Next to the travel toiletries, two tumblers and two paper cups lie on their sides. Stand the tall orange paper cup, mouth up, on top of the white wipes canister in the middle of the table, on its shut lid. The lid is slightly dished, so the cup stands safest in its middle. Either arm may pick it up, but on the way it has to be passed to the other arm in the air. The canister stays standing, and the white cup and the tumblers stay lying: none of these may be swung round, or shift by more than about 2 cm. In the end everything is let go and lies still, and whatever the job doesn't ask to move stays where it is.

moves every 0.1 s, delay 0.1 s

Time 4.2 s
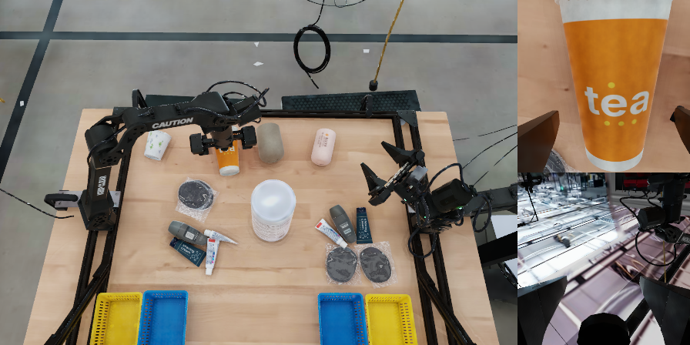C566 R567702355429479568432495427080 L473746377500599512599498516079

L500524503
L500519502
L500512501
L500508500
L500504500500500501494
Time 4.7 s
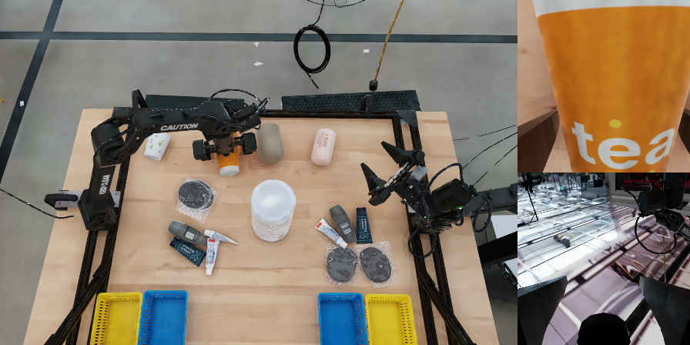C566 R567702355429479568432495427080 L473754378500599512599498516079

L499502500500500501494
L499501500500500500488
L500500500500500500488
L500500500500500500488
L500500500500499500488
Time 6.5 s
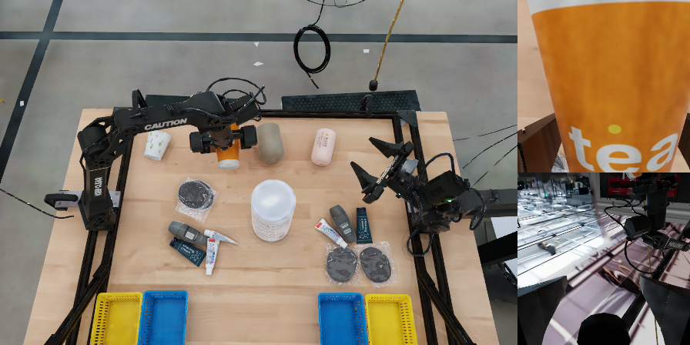C566 R556697354419486557442498418080 L476734375515598516599485502071

R471489498498491496500 L512461490510522480500
R471490498498491495500 L513463489512521481500
R471490497499491495500 L514464488514521481500
R472490499499491495500 L514465488515520482500
R471491498498491495500 L515466488516520482500
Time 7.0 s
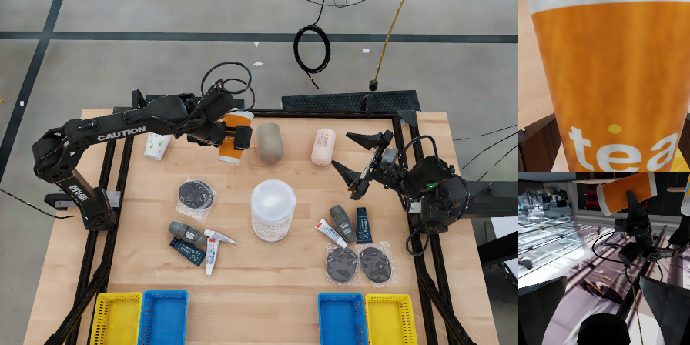C566 R542692353411494545455501411080 L483715370553582523582458461071

R471492498498491495500 L516466488518520481500
R471492498498490496500 L516466487519519481500
R471492499498490495500 L515468487520518482500
R471494499498490495500 L515469487521517482500
R471496499498490494500 L515471486523516481500
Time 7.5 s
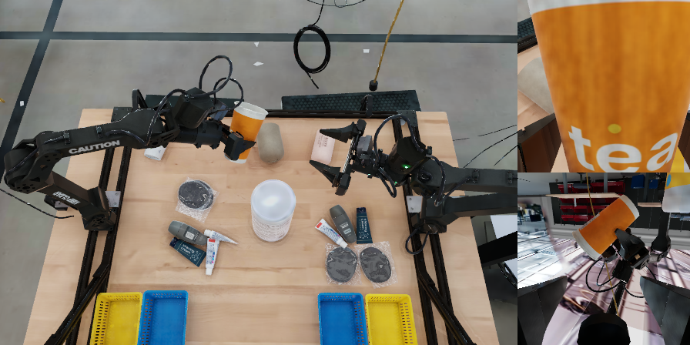C566 R529689352405503531469501405080 L491700364580555523552455427071

R472496500498490495500 L515473486524515481500
R475498499498490495500 L514476487525514481500
R479500501499491495500 L513477488525513481500
R484501501499493496500 L512482489523510482500
R489502501499495498500 L510485490521508484500
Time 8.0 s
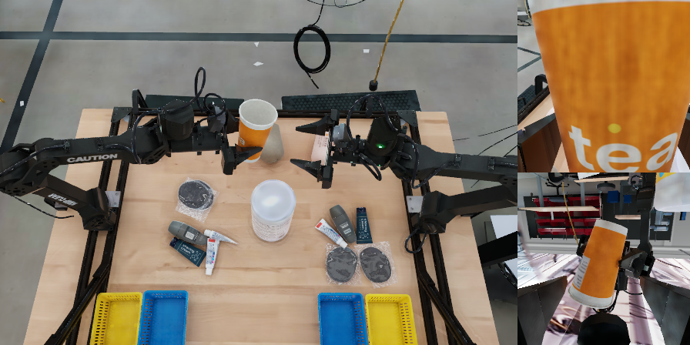C566 R517688352402512515485500401080 L498687358597517516519480404071

R494501500 L507491493516505488500
R498500501 L505494496512503491500
L502498498506502496500
hold
hold
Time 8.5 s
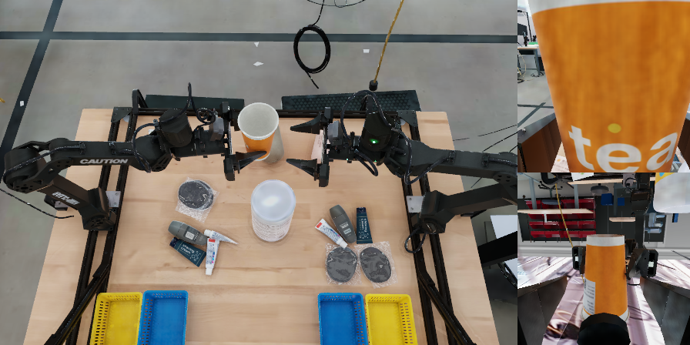C566 R515688352402513512488499401080 L501684355600499509509499400071

hold
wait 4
R491501500
R483503500
R473504501
R467504504501501500500
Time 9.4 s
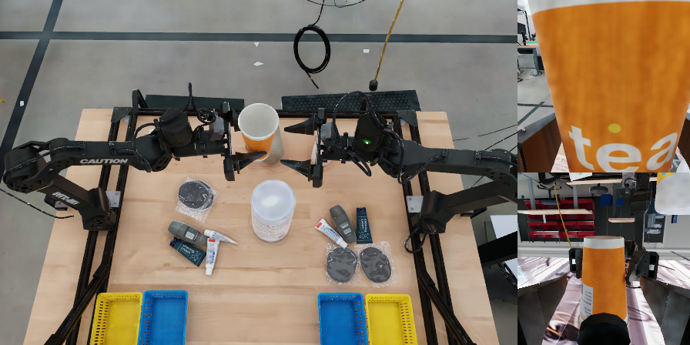C566 R509690352402514512488499401080 L501684355600499509509499400071

R467503504
R470503503
R477502503
R483502503
R489501502
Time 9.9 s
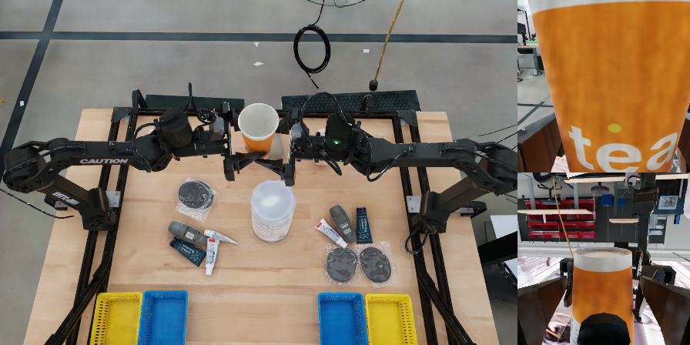C566 R495692354402514512487500401080 L501684355600499509509499400071

R492500501
R496500500500500500494
R499500500500500500494
R500500500500500500488
R500500500500500500488
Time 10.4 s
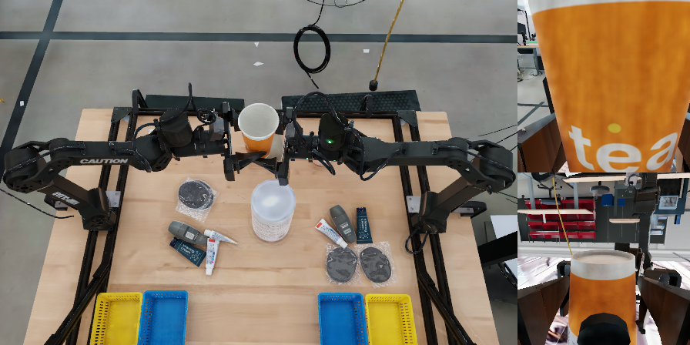C566 R493692354402514512488500401074 L501684355600499509509499400071

R500500499500500500488
R500500500500500500488
R500500500500500500488
R500501500500500500494
R500500499500500500494
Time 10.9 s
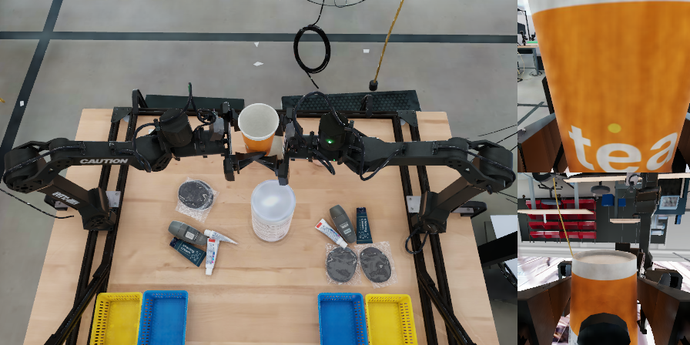C566 R493692354402514513487500401065 L501684355600499509509499400071

R500500499500500500494
R500500499500500500504
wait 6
L500500500500500500514
L500499500500499500510
L500500500500500500507
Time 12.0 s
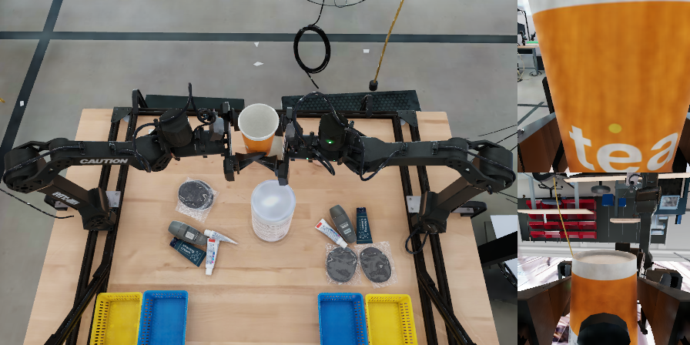C566 R493692354402514513487500401065 L501684355600499509509499400075

hold
hold
hold
L492501499
L485501498
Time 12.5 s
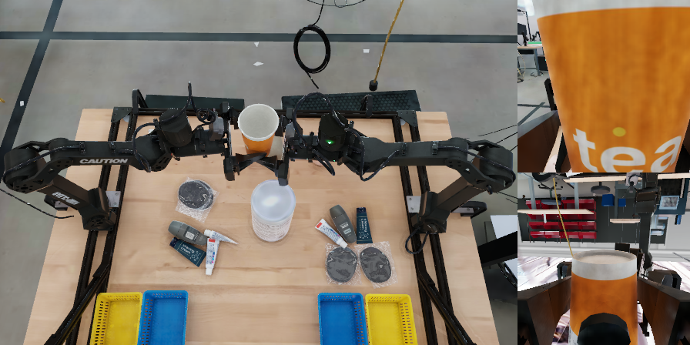C566 R493692354402514513487500401065 L500684355600499510510499400079

R506500491 L470501496
R511500483500499500500 L457500496
R514500468500496500500 L452501496
R515499457499494500500 L453501496
R513503453499494499500 L464501496
